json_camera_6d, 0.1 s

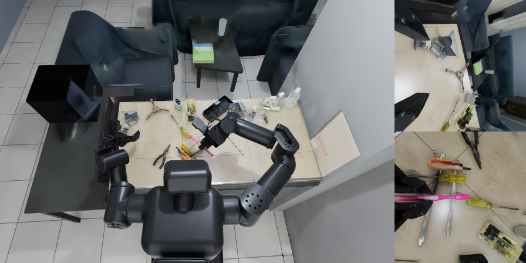R 28 84 1299, -24 28 93, 68 -63 36, 13. L -377 -16 1301, 22 -40 89, 95 27 -12, 103. Camera 1260, 2 -47 -88
{"right": {"position": [0.028, 0.084, 1.299], "rotation": [-0.693, -0.720, 0.042, 0.682, -0.634, 0.364], "gripper": 0.013}, "left": {"position": [-0.377, -0.016, 1.301], "rotation": [0.197, -0.875, -0.443, 0.954, 0.275, -0.118], "gripper": 0.103}}

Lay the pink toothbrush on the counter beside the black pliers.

{"right": {"position": [0.006, 0.111, 1.285], "rotation": [-0.773, -0.634, -0.015, 0.573, -0.708, 0.412], "gripper": 0.000}, "left": {"position": [-0.377, -0.016, 1.301], "rotation": [0.197, -0.875, -0.443, 0.954, 0.275, -0.118], "gripper": 0.103}}
